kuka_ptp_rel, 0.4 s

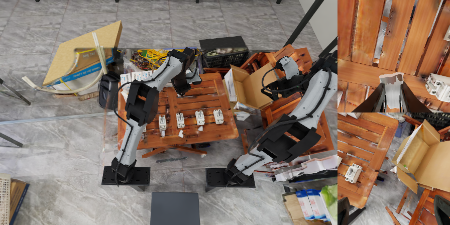R joints -40 95 102 -83 -33 -66, 314 -370 264, 50 30 -81, 51 -86 0, 98. L joints -30 130 118 -73 6 36, 392 -16 89, 2 -13 -99, -91 -40 3, 18. Camera -136 36 883, 46 1 -89, 2 -100 0

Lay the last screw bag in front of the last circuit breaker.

R: GRIP(98.2)
L: PTP_REL {A1 -8.20, A2 -4.04, A3 -7.10, A4 5.65, A5 -3.47, A6 -19.18}
L: GRIP(12.5)
